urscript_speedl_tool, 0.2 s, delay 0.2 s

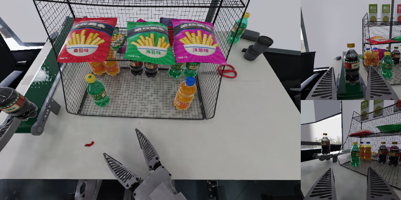R -78 416 107, -64 6 76, 77 0 64, 100. L -408 340 147, 9 7 99, 100 1 -9, 101. Camera 494, 0 85 53, 100 0 0

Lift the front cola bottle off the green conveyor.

speedl(in_tool([0.000, 0.000, 0.000, 0.00, 0.00, 0.00]), a=5) # right
rq_move(38) # right
speedl(in_tool([0.017, 0.001, 0.153, 0.00, 0.00, 0.00]), a=5) # left
rq_move(39) # left
